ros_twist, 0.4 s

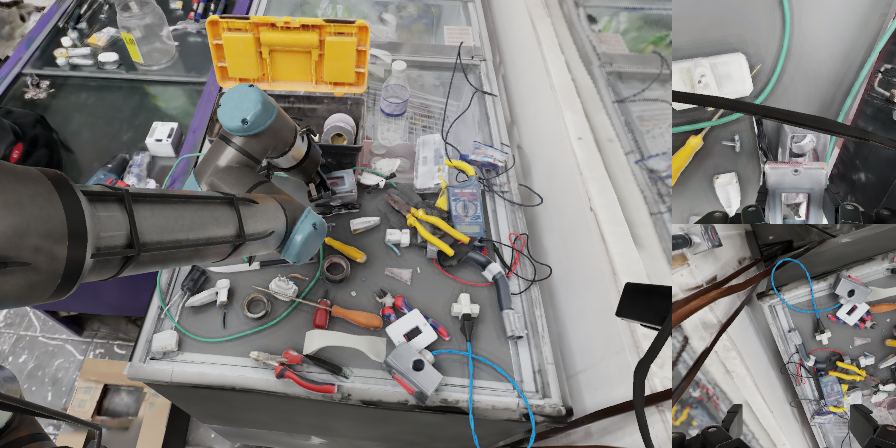R 378 -223 427, 48 1 -88, -1 100 1, 88. L 653 233 89, 42 -21 -88, 79 57 24, 46. Camera 145 -6 768, 51 22 -83, 40 -92 0

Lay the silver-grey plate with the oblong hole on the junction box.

right_twist: {linear: {x: 0.000, y: 0.000, z: 0.000}, angular: {x: 0.00, y: 0.00, z: 0.00}}
right_gripper: {position: 0.088}
left_twist: {linear: {x: 0.020, y: 0.007, z: -0.018}, angular: {x: 0.00, y: 0.00, z: 0.00}}
left_gripper: {position: 0.007}
